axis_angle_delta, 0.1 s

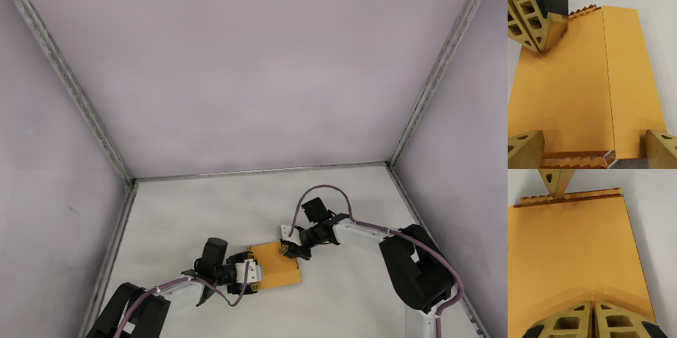R 349 -32 53, 1 73 -68, 100 -1 0, 0. L 286 64 54, 24 -75 -61, -95 -5 -32, 64. Camera -41 63 884, 68 -2 -73, -7 -100 -3

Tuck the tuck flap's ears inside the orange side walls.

right position: -0.2 -0.1 -0.2; rotation: -0.35 0.93 0.08 1.3
left position: 0.0 0.0 -0.1; rotation: -0.34 0.61 0.72 0.2; gripper: 6.4
